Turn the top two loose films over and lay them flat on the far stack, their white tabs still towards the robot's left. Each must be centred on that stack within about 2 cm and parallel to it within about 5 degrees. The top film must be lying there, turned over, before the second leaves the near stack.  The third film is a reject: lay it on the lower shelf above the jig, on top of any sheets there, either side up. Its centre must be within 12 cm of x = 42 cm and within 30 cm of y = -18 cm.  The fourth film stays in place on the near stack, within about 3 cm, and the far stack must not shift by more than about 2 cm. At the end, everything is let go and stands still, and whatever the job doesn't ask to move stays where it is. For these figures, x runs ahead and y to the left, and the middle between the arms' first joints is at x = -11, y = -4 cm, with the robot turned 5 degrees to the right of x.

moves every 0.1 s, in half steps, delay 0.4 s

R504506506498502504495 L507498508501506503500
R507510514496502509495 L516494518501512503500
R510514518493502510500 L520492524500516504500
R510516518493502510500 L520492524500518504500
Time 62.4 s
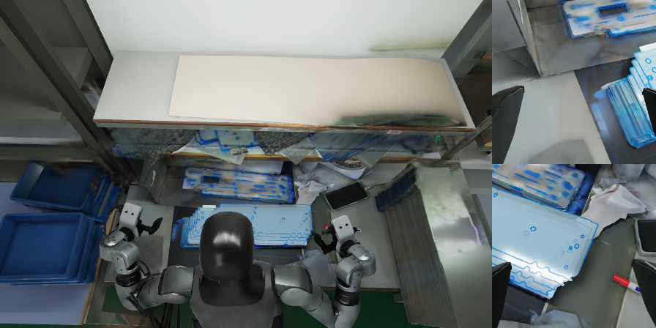C561 R564727318465560572592505540082e566722255 L426730328530559575594497465082e424728267

R510516518493504510500e512484503 L522494523500518504500
R509512515494502508500e512482499 L516496518500514504500e487480505
R502510514495500511495 L517496516500514504492e484478502
R505510518497502512495 L523492517501518503492
R507514519495502511500 L528488521503518503495
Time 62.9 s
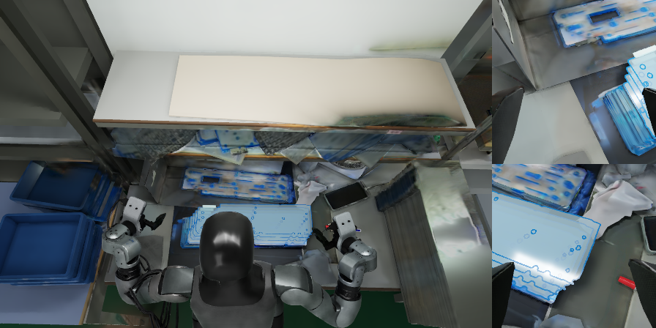C561 R565730321463560571592513538078e567722258 L429728332536558573590499456082e423727271

R510514518493502510500 L526490520502518505500
R508514517493502510500 L524492520500518504500
R510514518493502510494 L524492520500518504495
R510514518493504510494e509490513 L525490518499520506495
R510514518492504512500e509488513 L526490516501520507500e489474515
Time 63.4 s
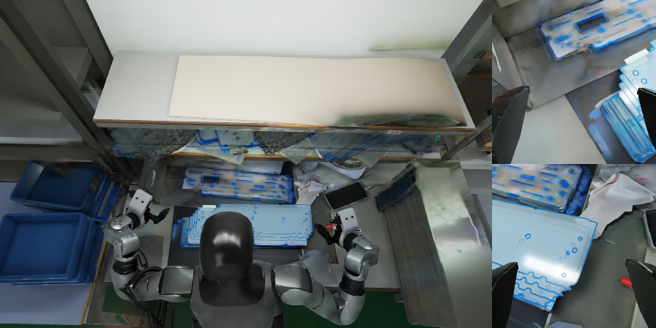C561 R567733325459560569591522534073e569720259 L434727336542559569584503446074e421723274

R505514518494502513500 L526490516502520505500
R503510517497502512500 L525490513501518503500
R504510515497502512495 L525488513501518503495
R506510516495502511495 L526488512502518505495
R505512518494502513500 L530488511502522505500
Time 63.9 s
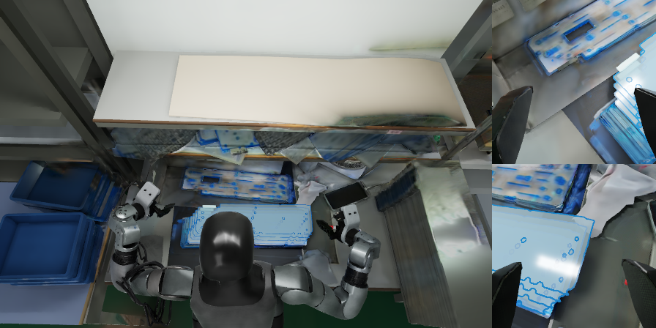C561 R569737328456561566590533530068e571719263 L439725341549561563576507435070e419720278

R505512518494502513500 L530488511502522505500
R503508512496502509500 L521490507500516504500
R504508511496502509495 L522490505500516504495
R505510513495502511495 L524488504500518504495
R506512516494502513500 L531486505502522505500
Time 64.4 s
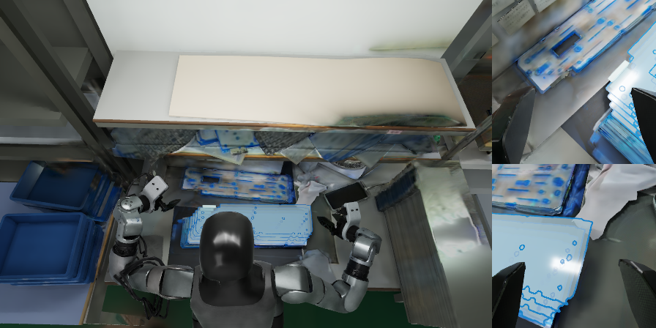C561 R570741332451559564586545525063e571719267 L446722344556562555564510424065e419716283

R506512516494502513500 L531486505502522505500
R504508511497500507500 L521490503501516503500e497478507
R505508509497502507494 L520490500501516503495e495476506
R504508511497502507494 L524486500503518503495
R505508513495502511500e508486517 L532482501505520504500
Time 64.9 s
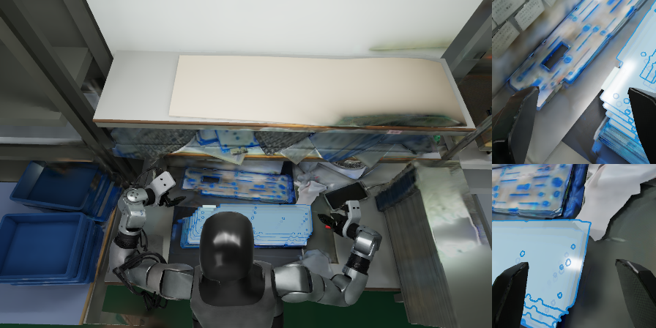C561 R571745334447557563582553521059e572719271 L451720346560563548553513416061e419713287

R505510513493502510500e507484519 L531484499502520505500
R501504512498502510500 L521488498500514504500
R499506513498502510495 L519490497500514504500
R501504512498502510495 L522486495503516503500
R499506513496502514500 L528482495503520503500
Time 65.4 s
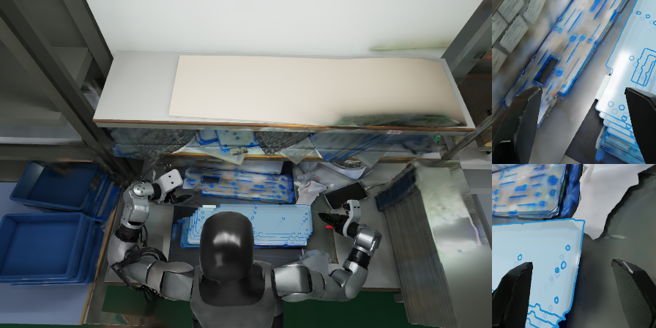C561 R571748336444556561578561515053e572718275 L457718346564565540540516410057e419709290

R502508510495502511500 L530484496502520505500e502474514
R503506508496502509500 L523488497503516503500e500474509
R504508506497502507494 L523490493501516503491
R503506508497502507494 L526486490502516501491
R503506508497502507500e503484519 L526482490503516503495
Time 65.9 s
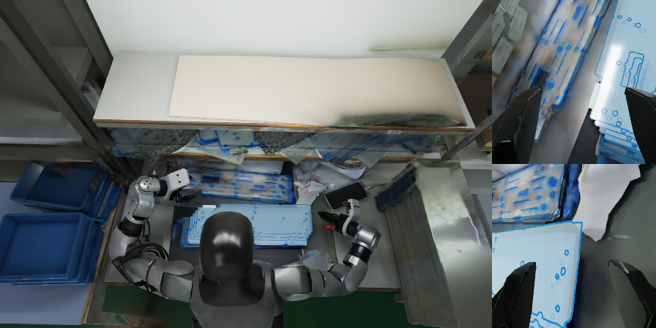C561 R571751338440553560571569511049e572718279 L463715345567567532527517405057e420706294

R501506507497502507500e503484517 L525486489501516503500
R499502508498502510500 L521486492501514503500
R498502510499500508500 L520486494502512501500e504480506
R501498507 L512488497504508502500e500480500
R503500503499500502495 L511490494502508501500
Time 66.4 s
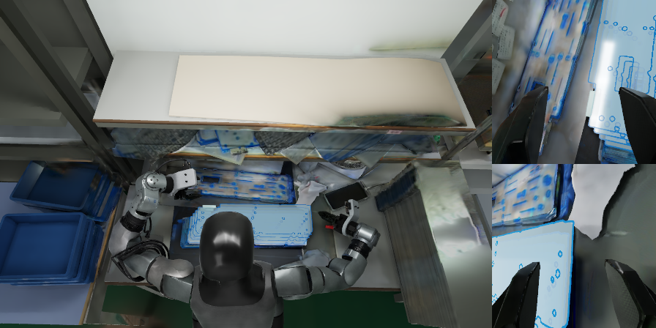C561 R571755338438552559566575505043e572717283 L468713343568569524515519403048e421702296

R503498503499500502495 L513490495503508499500
R502496505500500504500 L513486495503508499500
R500498504 L516486494503508499500
R500500504501500503500 L513486495503508499500
R500500504 L511488496502506501500e500482500
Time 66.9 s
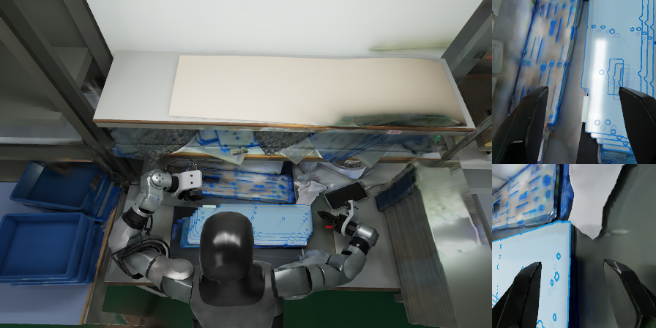C561 R571757339436549559562579502040e571716286 L471713342568571519507519402048e421699298

R500500504499500502500 L511488496502506501500e498480499
R498498504 L511490496503506499500
R498498505499498502500 L511492496
R498498505501498503500e500488515 L508488497503504499500
R500500504501500503500 L510486498
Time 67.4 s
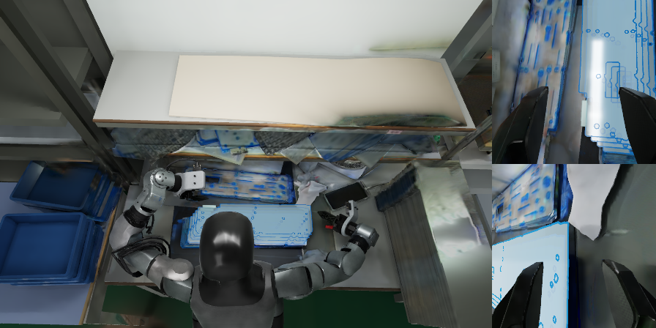C561 R571757339435548559559581500039e571715288 L474711340568572515501520402048e422698299

R500498504 L511486496503506499500
R501494507501500503500 L510488498503506499500
R499494506 L510488498503506499500
R501498503499500502500 L510488498504506500500e501484498
R499502502 L508486497504506500500e499482497
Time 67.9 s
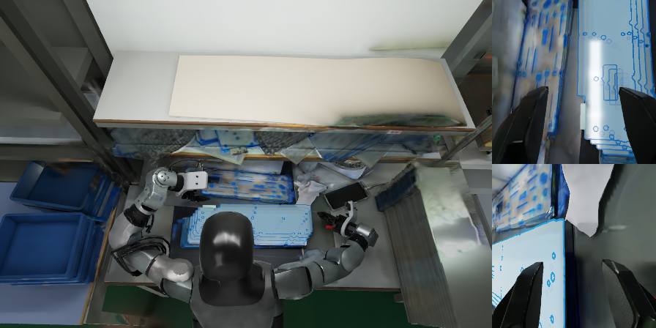C561 R570759339434548558558582498039e570714290 L475711340568572513499519402048e422696299

R498498504 L508488497
R498498504 L507492499
R500494504e495492515 L504490502
R499494506e495492515 L504490502
R501492507e495492515 L502490501
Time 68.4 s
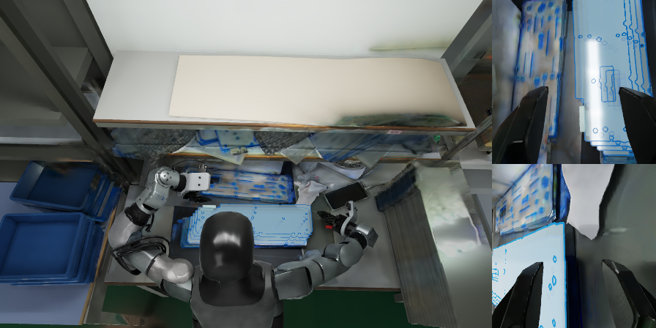C561 R570759339433546559555583497039e569714293 L477710338567573511494520402048e423694300

R501492507e496494514 L502490501
R505492504e496496514 L502490501
R504496502e495498511 L501490503
Re495500511 L501494503
Re493502510
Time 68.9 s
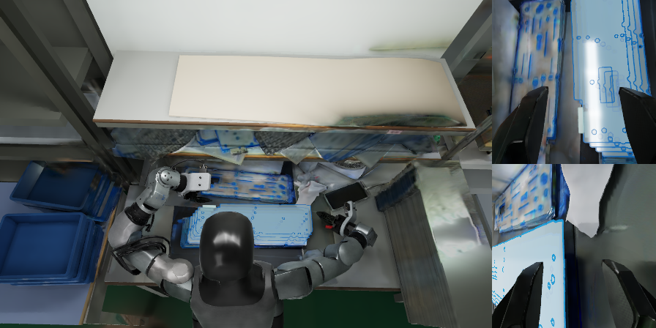C561 R570759339433546558556583498039e569714293 L477710338567573510493519402048e423694300

Re494502508
Re494502508
Re494502508
R493502501499500502485
R487504501499500502485
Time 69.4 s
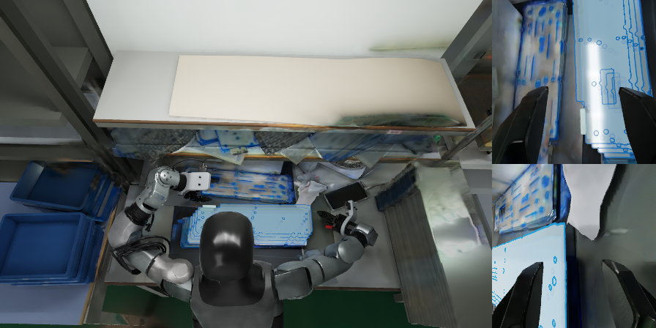C561 R570759340433546558556583498039e570713293 L478709338568572511494521402048e423694300

R482506501499500502492
R482500505
R483498508
R487498505
R489498504
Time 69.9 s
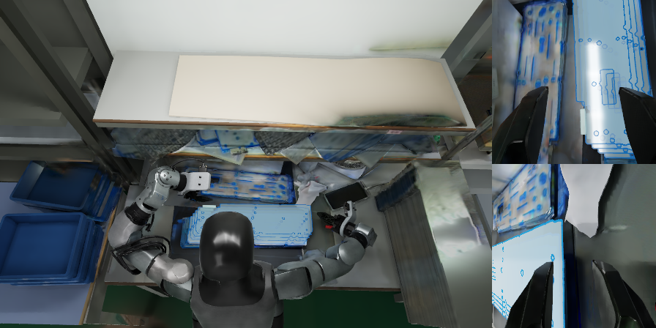C561 R569760339433547558556583497025e570713292 L478709338568572511494521402048e423694300

R489498504503500503500
R489498504
R490500502
R490502502
R489504504
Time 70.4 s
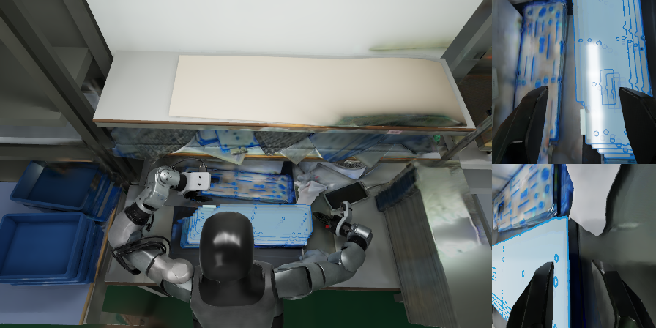C561 R566761339433547558556583498024e571714288 L478709338568572511494521402048e423694300

R488504501
R488504501
R488502501
R489502504
R490502502
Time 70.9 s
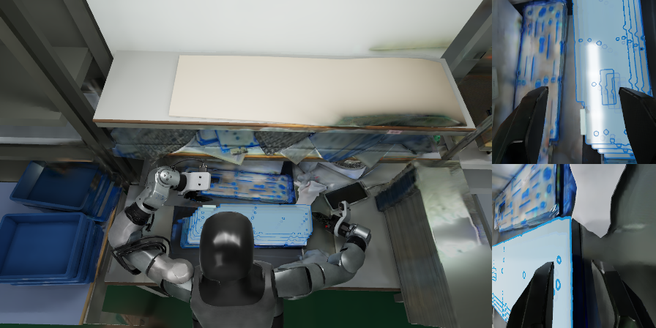C561 R565761340433546558556583498024e571715287 L478709338568572511494521402048e423694300

R492502503
R493502501
R493502501501500503476
R495500502502500501476
R497498501502500501490
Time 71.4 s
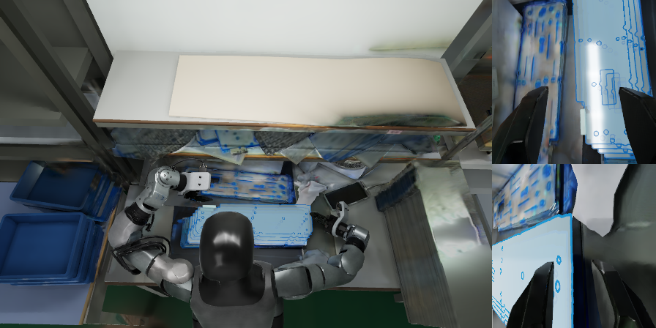C561 R564762340433546558556583499024e571716286 L478709338568572511494521402048e423694300

R497500501
hold
hold
hold
hold
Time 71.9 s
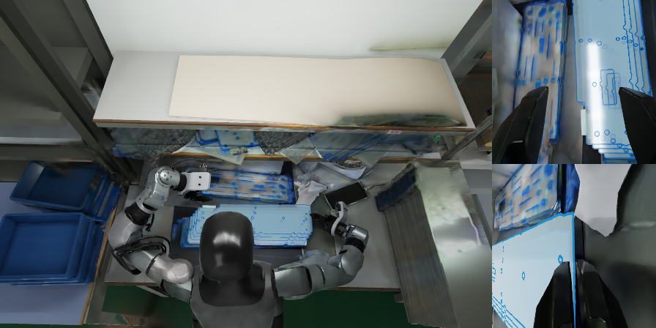C561 R563762340432545558555583499003e571716286 L478709338568572511494521402048e423694300

hold
hold
R500488500
R500476500
R500470500
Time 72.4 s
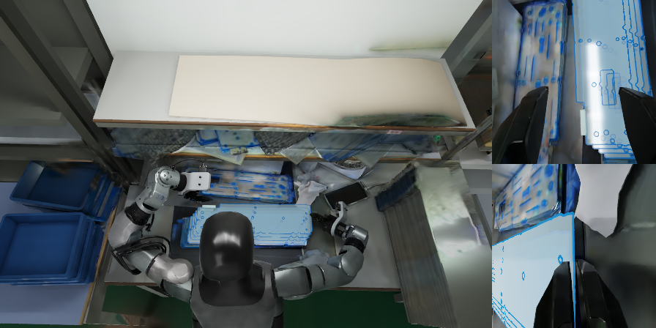C561 R563762340432545558555583499003e571716285 L478709338568572511494521402048e423694300

R498462504508498501498
R498460504513498499498
R498458505519498497498
R497454507521498496498
R498452510523498497498
R498452510524498495498
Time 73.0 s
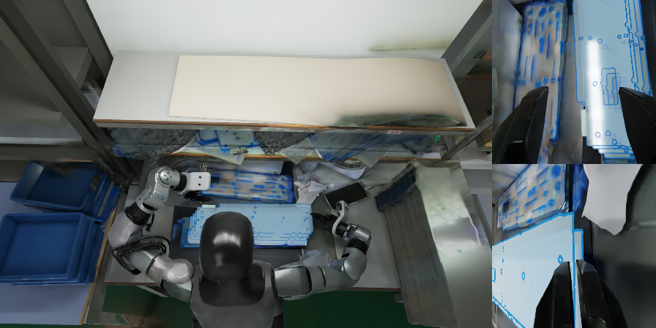C561 R563758339432545558556583500003e573715283 L478709338568572511494521402048e423694300

R496452509524496495498
R496450509526496496498
R497450507526496496498
R498456505521498496498
R495456506521498496498
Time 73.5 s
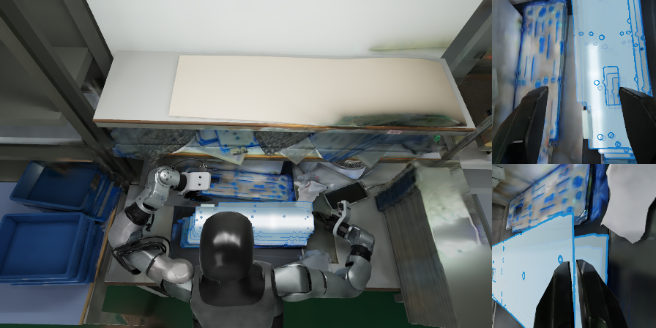C561 R562752339433540562558581510003e574713276 L478709338568572511494521402048e423694300

R493454506524498495498
R494454504526498496498
R491452505526498496498
R493460506521498496498
R492460503521498496498
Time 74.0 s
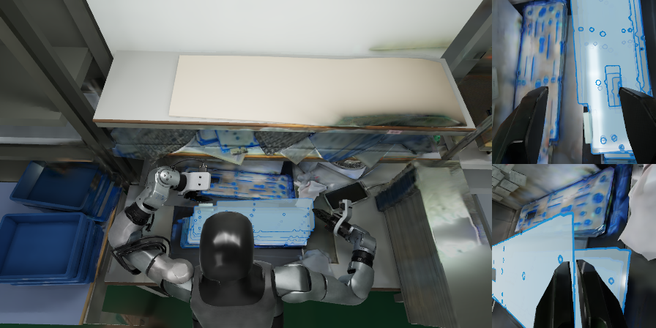C561 R561744339433533566560577522003e575712272 L478709338568572511494521402048e423694300

R493460501523498497498
R491456500526496496498
R490456502527496494498
R493466501521498496498
R492468499520498496498
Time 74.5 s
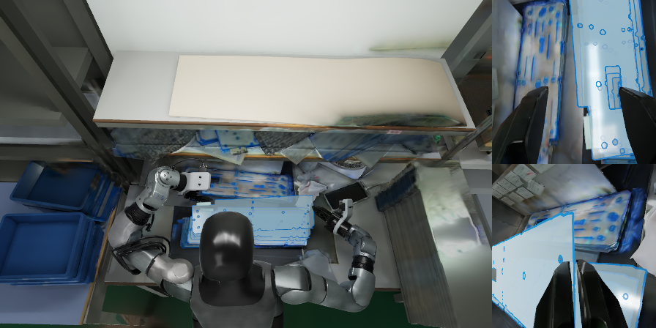C561 R559738339433526569562571533003e575712267 L478709338568572511494521402048e423694300

R492464499522498495498
R488460497525498494498
R490462498525498494498e491516487
R488462497527496494498e490518489
R489462495527496493498
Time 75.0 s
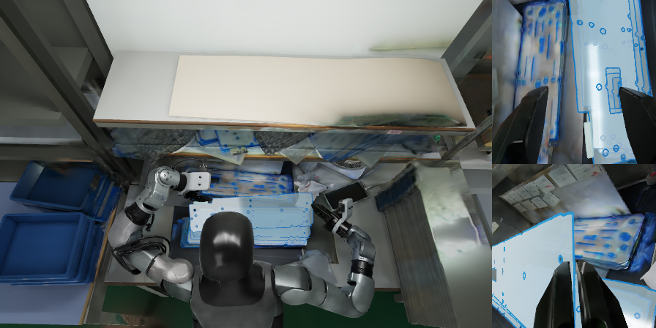C561 R557731338432518571563564544003e574713264 L478709338568572511494521402048e423694300

R485462493528496491498
R487466494524498491498
R487468494525496494498
R487468494526496492498
R485466493528496491498
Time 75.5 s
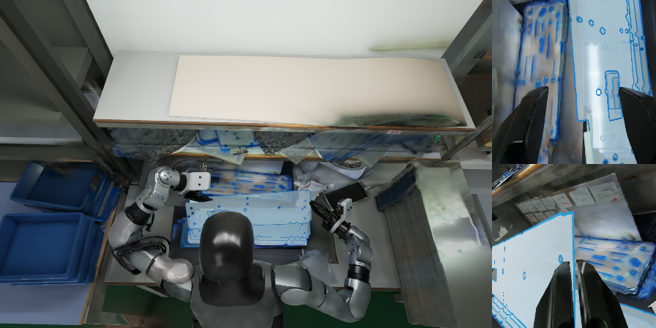C561 R554724338431507572564554555003e572716261 L478709338568572511494521402048e423694300

R487472494523498493498
R486472492525498494498
R484472491527498493498
R483468490531496490498
R488478492521496492498
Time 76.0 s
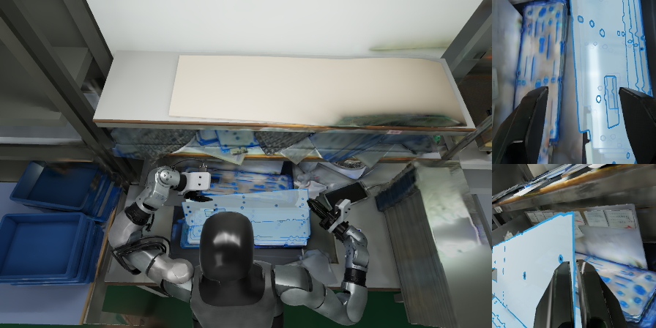C561 R551717337430496571564539566003e571718260 L478709338568572511494521402048e423694300

R487478494524496491498
R484476493528496491498
R482474492530496492498
R481476489531496490498
R479474488535496490498
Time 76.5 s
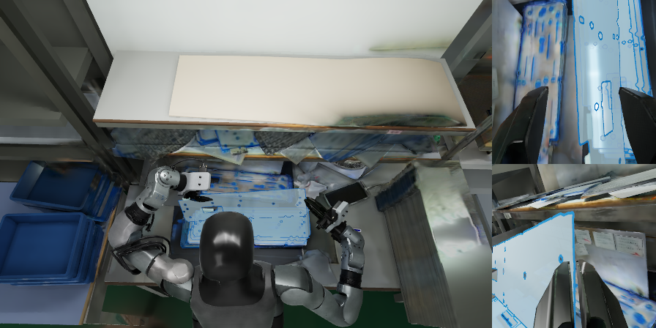C561 R548713336428488569564526572003e569721259 L478709338568572511494521402048e423694300

R483482490528496491498
R482482492531494490498
R480482491536494488498
R482482492543494488498
R484488491542494486498
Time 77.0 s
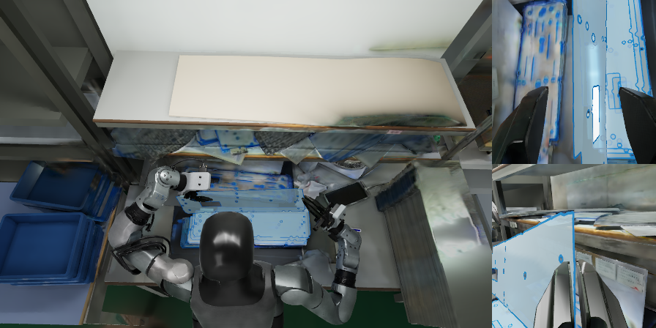C561 R545707334427476563564506577003e566725261 L478709338568572511494521402048e423694300

R486492492542494486498
R490496493542496486498
R493500497526498490498
R495506498511498494498
R495506498
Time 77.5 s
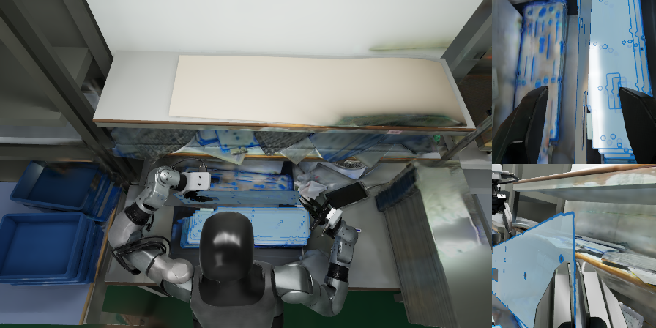C561 R541701333421463549559475577003e563730266 L478709338568572511494521402048e423694300

R495504498
R495504498
R495504498
R495504498
hold
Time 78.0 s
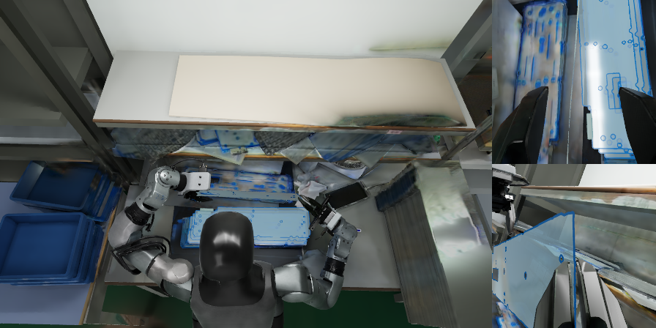C561 R541701332420460545558465573003e561732270 L478709338568572511494521402048e423694300

hold
hold
hold
hold
hold
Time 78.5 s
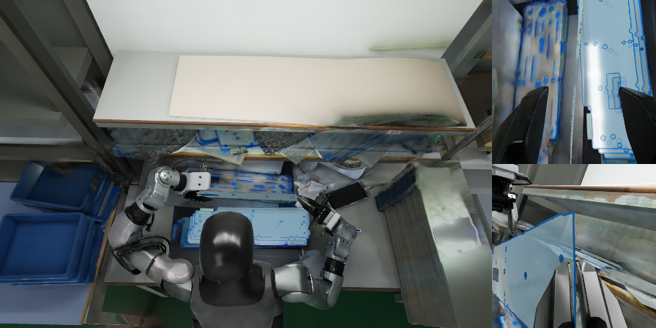C561 R540701332419461544557464574003e561732270 L478709338568572511494521402048e423694300

L511510505500502500484
L519518511502504501484
L523522513502504501491
L512518512
L509516509502498501487
L508516506502498501488
L509516504499500502494
L510514502
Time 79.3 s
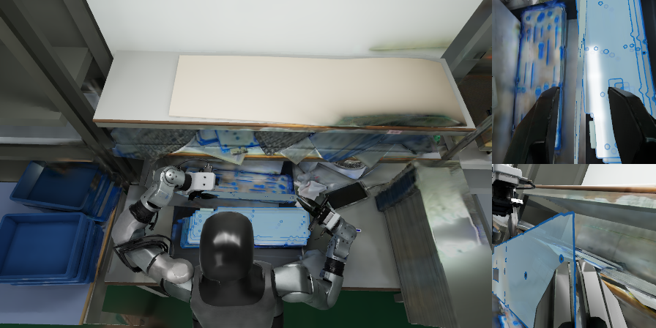C561 R540702332419461544557464574003e561732269 L481711339569572509491521403033e424695302

L508512501
L507510503
L505510502502498501491
L506512501502500501491
L504508500502500501483
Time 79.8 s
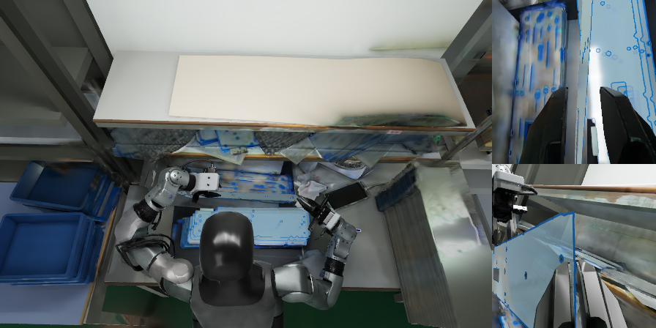C561 R540702332419461544557464574003e561732269 L484714341569572509491521403021e425697304

L502504501502500501487
hold
hold
hold
hold
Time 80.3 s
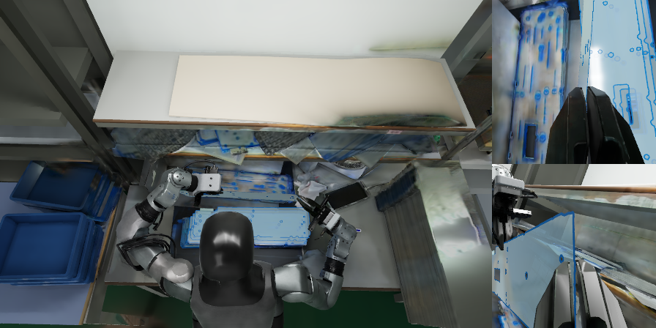C561 R540702332419461544557464574003e561732269 L485715341569572510492521403002e426697304

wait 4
R500498500500500500514
R500498500500500500512
R500500500500500500508
hold
hold
hold
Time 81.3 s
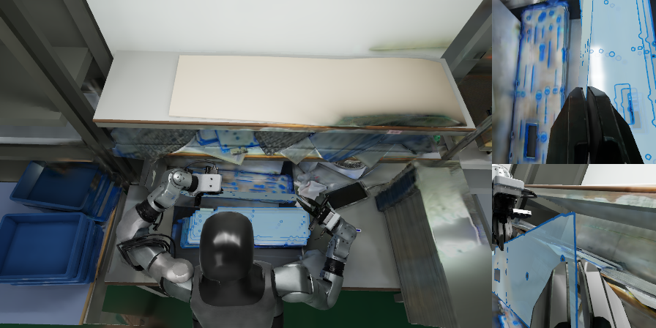C561 R540702332419461544557464574009e561732269 L485716341569572511492522403001e426698304

R513496499493502501511
R523492497486502502511
R533486495482502505506
R526486496487502505500
R520492496489502506500 L500508509505498502499
R513498495487502505500 L503516519511496505499
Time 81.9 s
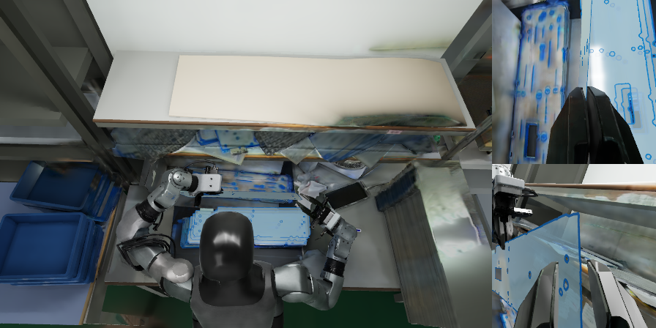C561 R541702332419462545557466575021e561731269 L485716341569572511492522403001e426698304

R511500494485502504500e515480476 L504520526516496507499
R511500494483502503500e516478474 L503522528516496507499
R511500494484502506500 L503522528519494506499
R508498497489502506500 L502514521514496504499
R510500498489504504500 L503514519514498504499
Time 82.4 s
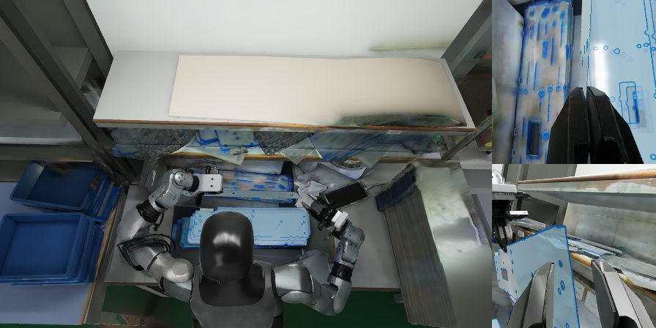C561 R545701331421466550559477577024e564728265 L485718343567573514493525403001e426698304

R512504497488504503500 L501516522515496507499
R512506497485504504500 L502522525518494508499
R512506497485502504500 L504522526519496506499
R512506497483502503500 L502524525519496506499
R512504499488502503500 L502514521515496505499
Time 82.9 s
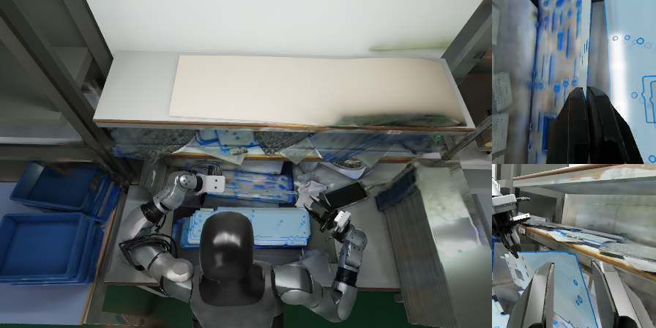C561 R547702330422470555560487579024e566725261 L485722347564574523495534406001e427700305

R513506499488504503500 L503514519515496505499
R513508499488504503500 L504516521515496505499
R515512500485504504500 L503522523516496507499
R517512501485504504500 L503522523518496508499
R517512501483504503500 L502524525519496506499
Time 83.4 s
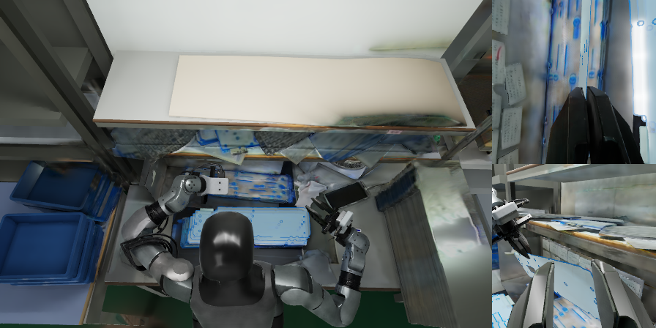C561 R549705329423474559561498579024e567722258 L486727352559574533496544410002e427703305

R515510500488504503500 L503516519515496505499
R515510500488504503505 L503514519515498505499
R516512503488504503505 L502518521517496506499
R518516504483504503500 L502524521519496506499
R518518504483504503500 L503522523519494506499
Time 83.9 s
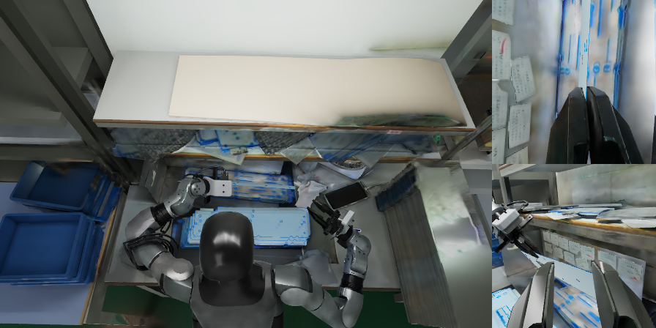C561 R550708329424480562562509578024e568720257 L486733356554572542497552415002e429706306

R517520501482504505500 L503522523519496506499
R514516502485504504500 L502518521515496507499
R514516502485504504500 L498518519515496507499
R515518505486504502500 L503518519517496506499
R516520503485504504500 L500524520519494506499
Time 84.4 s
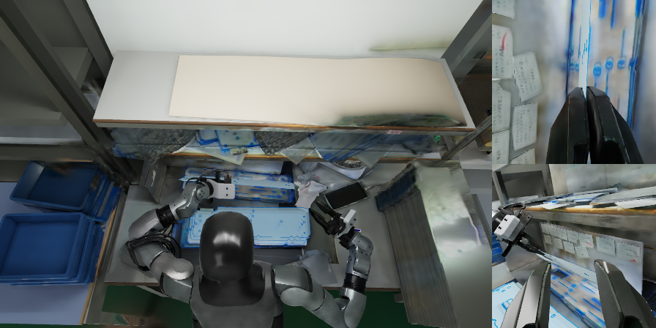C561 R553712330426485565563518576028e569719256 L487738360550569551497561421002e430709306

R516522503483504503500 L501524522519494506499
R516522503483504503500 L501522522519494506499
R515518505485504504500 L500520520517496506499
R517522506482504505500 L499520517514498504499
R517526506480504504500 L501520513510500502499
